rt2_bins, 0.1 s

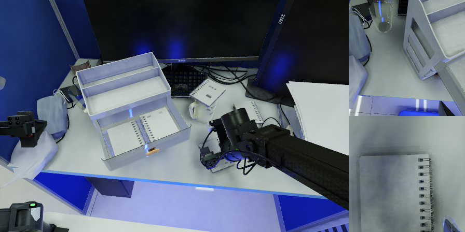R 276 -171 51, 38 16 -91, 43 -90 2, 87. L 157 275 295, 72 0 -70, 8 -99 9, 88. Camera -37 -57 616, 62 7 -78, 12 -99 0

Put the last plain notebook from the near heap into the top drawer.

0 128 128 128 128 128 128 0 128 128 128 128 128 128 0
